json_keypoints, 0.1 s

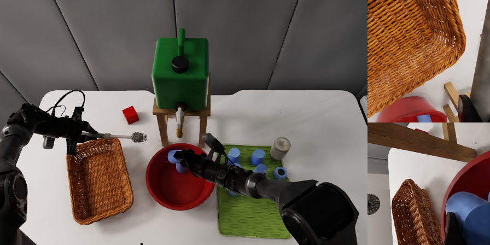R 346 16 132, 51 67 -53, -13 -56 -82, 38. L 398 303 169, 28 -41 -87, 94 -5 33, 14. Camera -6 -23 896, 54 4 -84, 5 -100 -2
{"right": {"points": [284.6, -64.3, 196.2, 349.9, 32.4, 156.0, 342.4, 0.0, 108.1]}, "left": {"points": [363.9, 352.0, 273.0, 413.7, 301.9, 174.4, 381.3, 303.5, 163.3]}}

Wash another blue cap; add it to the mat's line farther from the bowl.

{"right": {"points": [293.7, -75.7, 208.3, 355.6, 19.8, 168.9, 354.2, 11.2, 150.9]}, "left": {"points": [379.4, 318.7, 267.0, 422.7, 267.6, 167.0, 403.8, 268.3, 160.4]}}
